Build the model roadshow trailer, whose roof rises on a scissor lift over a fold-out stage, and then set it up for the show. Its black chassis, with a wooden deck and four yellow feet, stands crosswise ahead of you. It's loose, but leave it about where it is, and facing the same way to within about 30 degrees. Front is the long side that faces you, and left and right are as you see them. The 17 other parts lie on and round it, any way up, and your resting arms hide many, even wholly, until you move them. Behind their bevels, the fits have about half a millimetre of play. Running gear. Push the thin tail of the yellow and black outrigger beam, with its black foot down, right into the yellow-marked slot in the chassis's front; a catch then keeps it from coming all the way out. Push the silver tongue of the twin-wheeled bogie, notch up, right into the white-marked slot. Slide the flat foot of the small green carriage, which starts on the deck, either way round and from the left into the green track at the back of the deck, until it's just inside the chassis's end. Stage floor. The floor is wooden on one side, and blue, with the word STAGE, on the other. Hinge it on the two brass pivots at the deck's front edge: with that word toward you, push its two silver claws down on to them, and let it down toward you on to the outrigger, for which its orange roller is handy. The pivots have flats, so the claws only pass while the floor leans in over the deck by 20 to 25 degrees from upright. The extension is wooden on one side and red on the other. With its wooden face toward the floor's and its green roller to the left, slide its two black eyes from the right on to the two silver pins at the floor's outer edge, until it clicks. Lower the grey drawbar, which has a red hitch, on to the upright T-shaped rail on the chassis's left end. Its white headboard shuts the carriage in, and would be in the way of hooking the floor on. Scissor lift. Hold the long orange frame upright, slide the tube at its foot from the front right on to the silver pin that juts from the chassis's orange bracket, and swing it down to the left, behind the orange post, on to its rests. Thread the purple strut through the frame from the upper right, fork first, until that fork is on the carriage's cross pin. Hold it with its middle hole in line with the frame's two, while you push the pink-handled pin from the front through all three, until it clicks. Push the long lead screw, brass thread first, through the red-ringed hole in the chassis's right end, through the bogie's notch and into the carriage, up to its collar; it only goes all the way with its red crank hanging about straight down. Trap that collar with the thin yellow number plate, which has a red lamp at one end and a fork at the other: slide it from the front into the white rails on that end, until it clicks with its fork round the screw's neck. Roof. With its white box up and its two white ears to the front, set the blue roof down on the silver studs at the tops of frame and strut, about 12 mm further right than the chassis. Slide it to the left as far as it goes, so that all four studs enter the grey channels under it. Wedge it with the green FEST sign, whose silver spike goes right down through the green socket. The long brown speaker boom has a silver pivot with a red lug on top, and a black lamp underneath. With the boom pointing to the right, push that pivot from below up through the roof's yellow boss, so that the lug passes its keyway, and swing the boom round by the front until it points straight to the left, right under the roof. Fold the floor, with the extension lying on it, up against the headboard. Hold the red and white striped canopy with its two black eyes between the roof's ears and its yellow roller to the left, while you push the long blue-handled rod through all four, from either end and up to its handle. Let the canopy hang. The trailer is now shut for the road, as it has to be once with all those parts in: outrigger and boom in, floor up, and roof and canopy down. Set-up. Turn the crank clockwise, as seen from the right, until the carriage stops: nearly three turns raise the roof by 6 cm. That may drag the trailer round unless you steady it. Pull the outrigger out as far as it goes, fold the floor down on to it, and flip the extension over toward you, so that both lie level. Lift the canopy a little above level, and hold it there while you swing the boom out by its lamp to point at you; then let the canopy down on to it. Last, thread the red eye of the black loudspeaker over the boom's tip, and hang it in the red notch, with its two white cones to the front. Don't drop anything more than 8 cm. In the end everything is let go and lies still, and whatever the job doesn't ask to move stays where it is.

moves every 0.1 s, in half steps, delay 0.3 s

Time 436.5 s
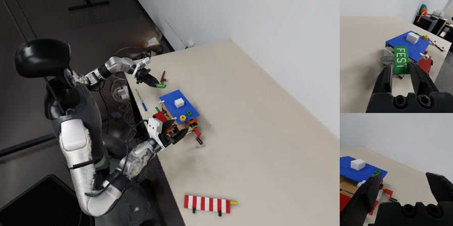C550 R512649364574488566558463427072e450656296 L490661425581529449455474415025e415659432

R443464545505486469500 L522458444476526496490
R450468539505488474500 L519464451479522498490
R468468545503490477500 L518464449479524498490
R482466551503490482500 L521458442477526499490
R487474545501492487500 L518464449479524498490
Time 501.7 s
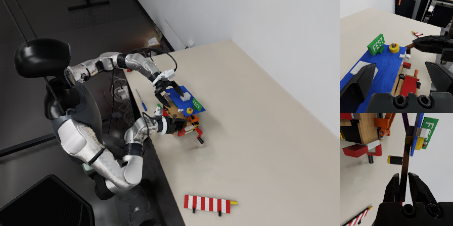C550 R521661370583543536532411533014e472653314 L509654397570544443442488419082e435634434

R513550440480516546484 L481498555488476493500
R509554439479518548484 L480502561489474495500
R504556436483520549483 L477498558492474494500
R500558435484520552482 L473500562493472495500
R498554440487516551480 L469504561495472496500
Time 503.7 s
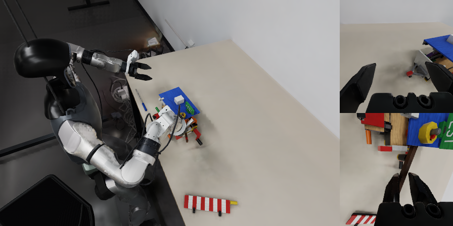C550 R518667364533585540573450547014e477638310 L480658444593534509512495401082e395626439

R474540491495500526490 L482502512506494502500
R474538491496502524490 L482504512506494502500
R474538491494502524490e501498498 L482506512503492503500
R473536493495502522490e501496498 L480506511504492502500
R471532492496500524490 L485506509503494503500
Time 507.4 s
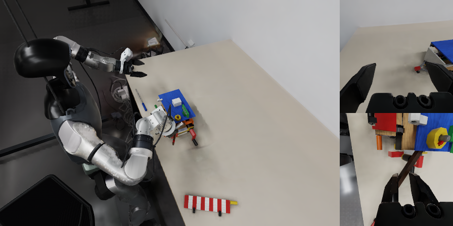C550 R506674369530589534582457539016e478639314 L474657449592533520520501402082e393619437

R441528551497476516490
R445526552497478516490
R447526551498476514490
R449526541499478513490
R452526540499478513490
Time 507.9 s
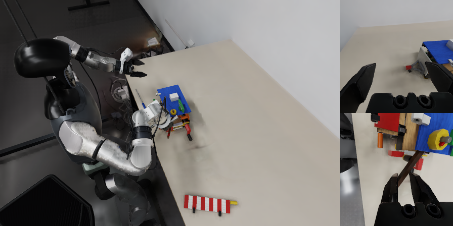C550 R503674375528590534582459540017e481638320 L474657449592533520520501402082e393619437

R455524539499478513490
R457524544499478513490
R459524545500478511490
R458524543500478511490
R457524538500478509490
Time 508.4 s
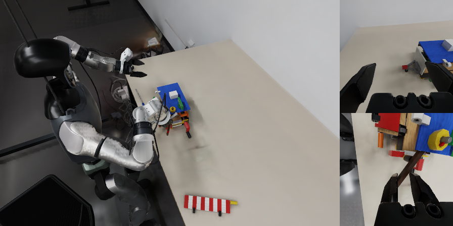C550 R503674379527590534582461541017e481638324 L474657449592533520520501402082e393619437

R457524534500478509490
R459524530500480509490
R457524529500480511490
R457524529500478511490
R457524529500478511490
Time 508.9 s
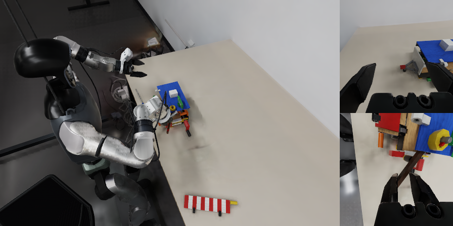C550 R503674380526590534582461541017e482638325 L474657449592533520520501402082e393619437

R457524529500480509490
R457524529500480509490
R458524527500480509490
R458524527500480509490
R458524527500480511490
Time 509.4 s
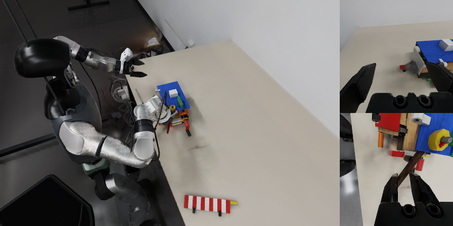C550 R503674380526590534582461541017e482638325 L474657449592533520520501402082e393619437

R458524527500480509490
R458524527500480511490
R500500500500500500490
hold
R495504491
R493504495
R493504495e498504495
R493506497
R493506497
R494506498498500504517
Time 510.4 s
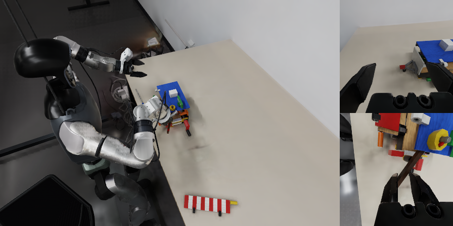C550 R503674380527590535581459542017e482638325 L474657449592533520520501402082e393619437

R495506496498500504517
R497506497499500502514
R511498494502506496500
R513496495502506496500
R512496497502506496500
R512496498502504496500
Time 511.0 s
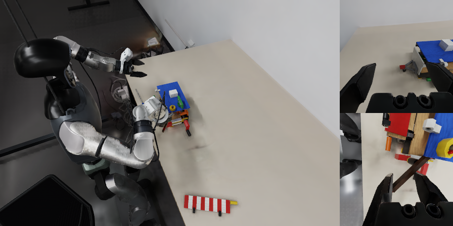C550 R500675381522591534581463545033e482639325 L474657449592533520520501402082e393619437

R505480493
R497464488
R488450486
R483448488
R485468494
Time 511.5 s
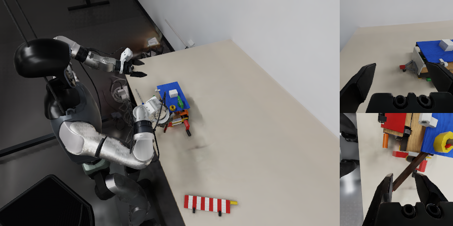C550 R501672378525591534582461543033e482637324 L474657449592533520520501402082e393619437

R490486498
R496496500
R497496501
R497496501
hold
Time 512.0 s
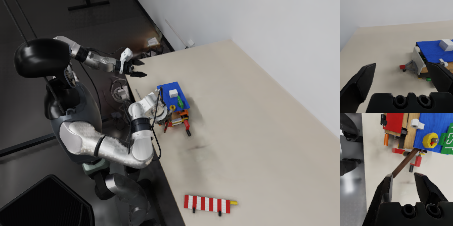C550 R499667377525591534582461543033e482634323 L474657449592533520520501402082e393619437

hold
hold
hold
hold
R504516502
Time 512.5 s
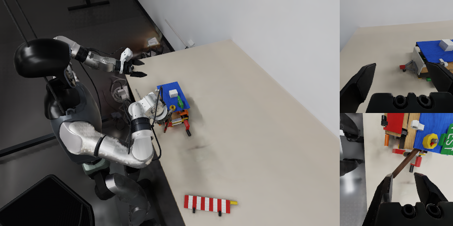C550 R499666377524591535582462543033e482635323 L474657449592533520520501402082e393619437

R506532502
R508546501
R508544501
R508532501
R499498493
R491468485
R490470487
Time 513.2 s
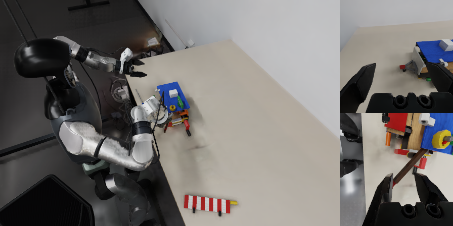C550 R500673378524591535582462543033e481637322 L474657449592533520520501402082e393619437

R493484495
R496500498e501490498
hold
R498504499
R496506498
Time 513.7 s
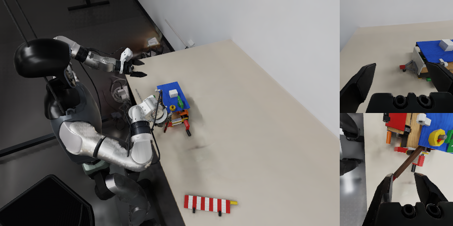C550 R499669376524591535582461543033e482635321 L474657449592533520520501402082e393619437

R498504499
hold
hold
hold
hold
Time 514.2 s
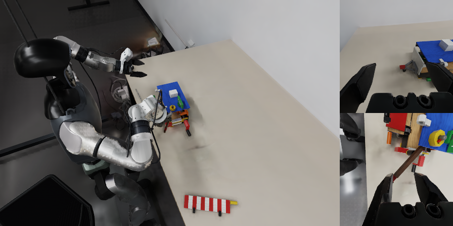C550 R499669376524591535582461543033e482634321 L474657449592533520520501402082e393619437

R509486495494496513466
R517470492492492525466
R526478491497490532480
R526496496506490535500
R523518501512492527500e499498493
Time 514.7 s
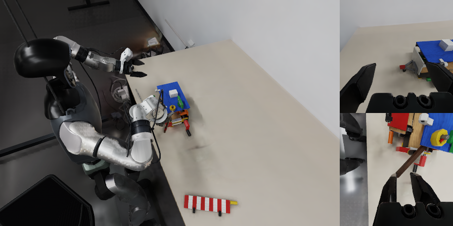C550 R500668375518593532583468546000e482633321 L474657449592533520520501402082e393619437

R519524506514494519500e498500495
R509530508510494513500
R507524509509496510500
R503520508506498507500
R503514508
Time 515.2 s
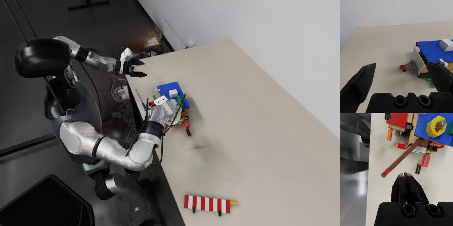C550 R505671375499593537585481549000e482632320 L474657449592533520520501402082e393619437

R500512509
R500512509
R501514507
R501512507
R501506503
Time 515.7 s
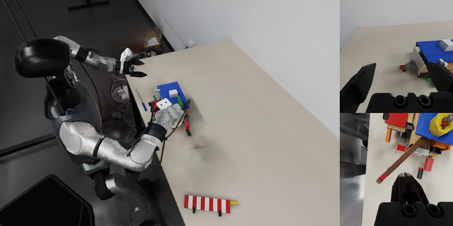C550 R505676376496592539586483549000e482634321 L474657449592533520520501402082e393619437

Re502490501
hold
R499496502
R499494506
R502492505
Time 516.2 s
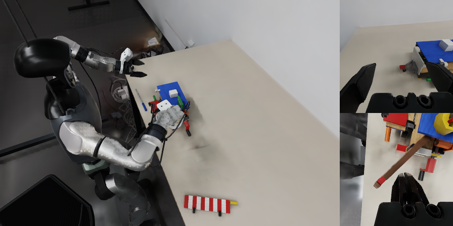C550 R505677376496592539586483548000e482635321 L474657449592533520520501402082e393619437

R501494503
R499496502
hold
hold
hold
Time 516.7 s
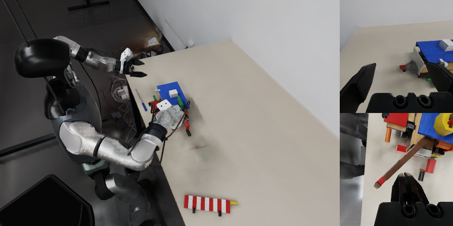C550 R505677377496592539586483549000e482634321 L474657449592533520520501402082e393619437

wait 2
R494496508499500497500
R487492514
R470494520
R454500521
R445502526
R445502531
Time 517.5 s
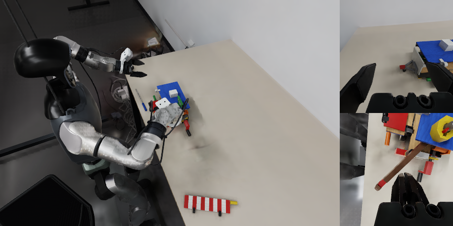C550 R503675379498592540585481549000e482634322 L474657449592533520520501402082e393619437

R449502532
R451502533
R460502537
R466504544
R479504550
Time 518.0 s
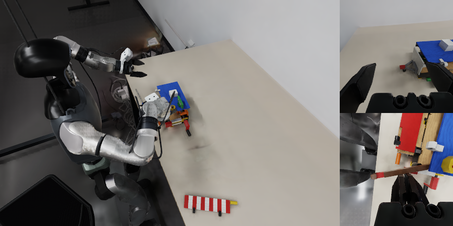C550 R491675387497592540585481549000e483635328 L474657449592533520520501402082e393619437

R491506546
R502506531
R507506525
R511504524
R510502526
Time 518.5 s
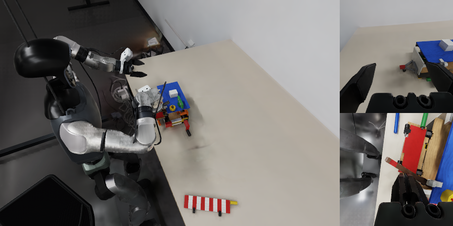C550 R486675397496592540585482550000e483635338 L474657449592533520520501402082e393619437

R510502522
R507502514
R506502511
R508502512
R509502515
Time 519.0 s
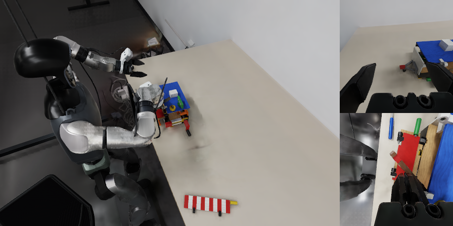C550 R487675401496592540586482549000e482634342 L474657449592533520520501402082e393619437

R509502515
R509502510
R504502506
R504502502
hold
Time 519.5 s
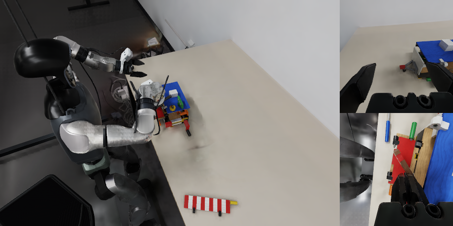C550 R489675404496592540586482549000e482634345 L474657449592533520520501402082e393619437

hold
hold
hold
hold
hold
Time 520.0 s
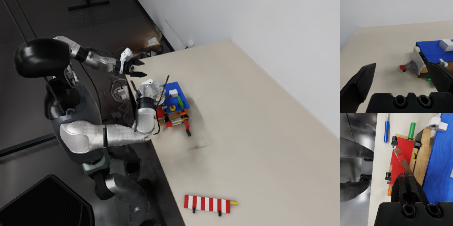C550 R489675404497592539585482549000e482634345 L474657449592533520520501402082e393619437

R493492486
R484484471501498503500
R482472471510502502500
R484468478520506504500
R485486489532512501500
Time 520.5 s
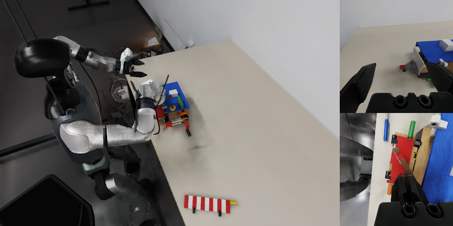C550 R489673401499592540585480549000e482635342 L474657449592533520520501402082e393619437

R487502494540514498500
R482522501544516499500
R485528504546516498500
R483530508546518498500
R480524511547518497500
